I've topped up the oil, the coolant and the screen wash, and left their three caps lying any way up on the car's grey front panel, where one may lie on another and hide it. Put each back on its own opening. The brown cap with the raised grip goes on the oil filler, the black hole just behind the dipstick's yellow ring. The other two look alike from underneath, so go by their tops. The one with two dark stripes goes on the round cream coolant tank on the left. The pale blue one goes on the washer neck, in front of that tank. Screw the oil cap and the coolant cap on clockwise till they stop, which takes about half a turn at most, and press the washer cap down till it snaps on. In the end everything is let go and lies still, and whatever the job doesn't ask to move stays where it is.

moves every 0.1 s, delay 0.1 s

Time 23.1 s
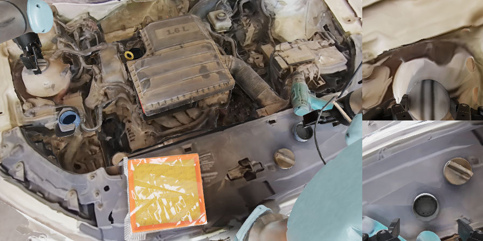C558 R602666343492596527400493493087 L377672407493599490487509599062

L500500499500496500490
hold
hold
hold
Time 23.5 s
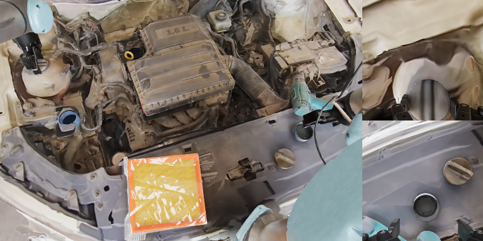C558 R602666343492596527400493493087 L377672407493599490485509599062

hold
L500500499500508500490
L500500499500516500490
L500499499500519501490
L500500498500520501490
L500500500500500500490
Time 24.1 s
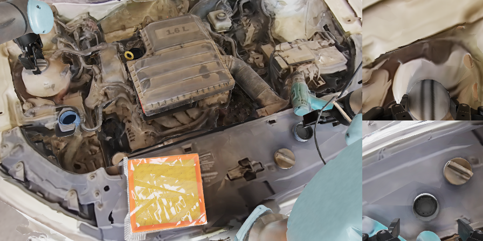C558 R602666343492596527400493493087 L378673407493599490494509599062

L500500500500500500490
hold
hold
hold
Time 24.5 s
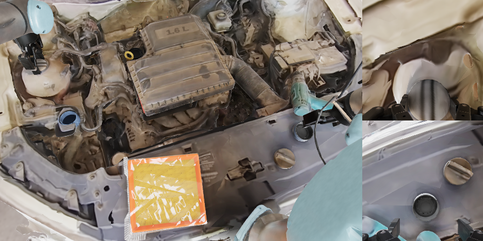C558 R602666343492596527400493493087 L378673407493599490494509599062

L500500500500506500490
L500500500500510500490
L500500500500515500490
L500499499502515502490
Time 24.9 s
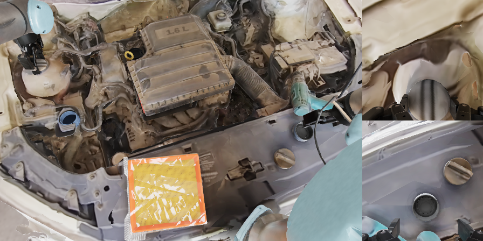C558 R602666343492596527400493493087 L378673407492599490499510600062

L500499499503515502490
L500499499503518503490
L500498499502519502490
L500497499499516503490
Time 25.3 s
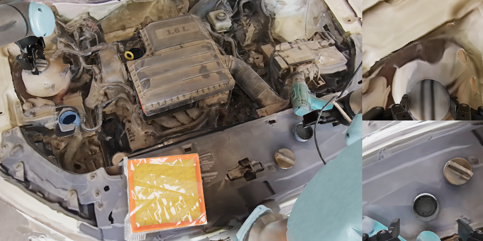C558 R602666343492596527400493493087 L377673406490599493509508599062

L500497499496515503490
L500497499496513503490
L500500500500500500490
L500500500500500500490
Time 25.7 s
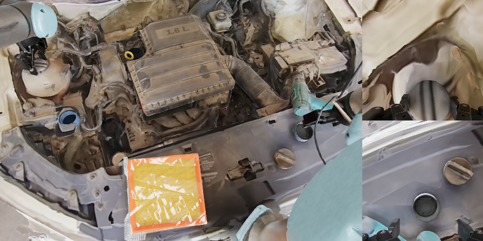C558 R602666343492596527400493493087 L377673406487599493520510597063

L500500501
L499499501
hold
L499498500
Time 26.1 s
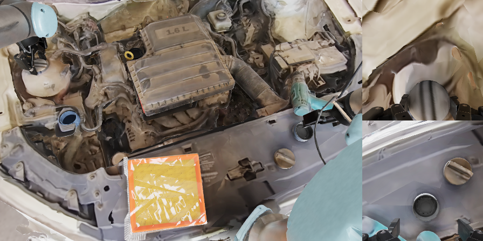C558 R602666343492596527400493493087 L377673406487599493520510598063

L499497500
L499497500
L499497500500500500514
L499497500500500500513
L499497500500500500513
L499497500500500500513
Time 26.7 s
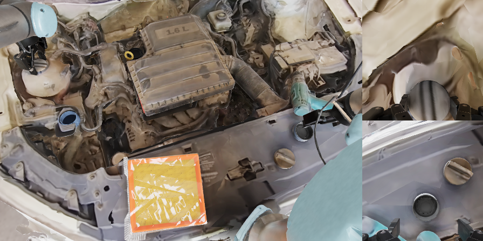C558 R602666343492596527400493493087 L377672406487599492520510598064

L499497500501500500510
L500497500
L500498500
hold
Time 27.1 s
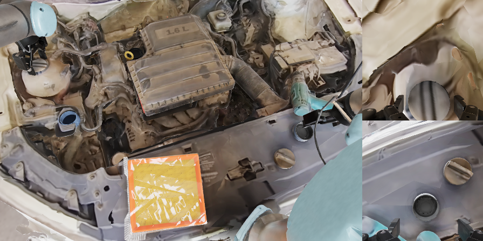C558 R602666343492596527400493493087 L377672406487599493520510598076

hold
hold
hold
hold
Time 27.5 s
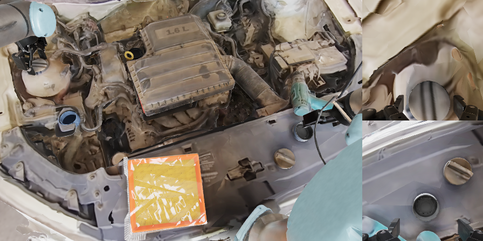C558 R602666343492596527400493493087 L377672406487599493520509598076

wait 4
R500509503 L502491501
R499519505 L503482502
R498536508499501500493 L504467496501500500505
R497549510499501500493 L503454490502500500505
R496550510499501499492 L502445480505500500510
R496547510 L500440472507500500510
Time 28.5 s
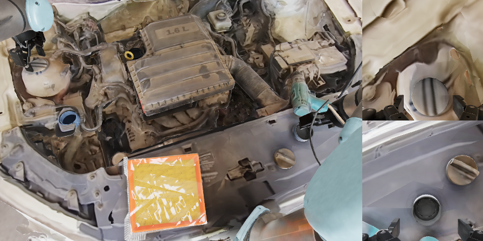C558 R602673345492596526400493493086 L377665405487599494520509598078

R497540508500500500495 L499447471507500500507
R497534507 L498455473506500500506
R498524505 L498469481505500500500
R498516503 L499481488
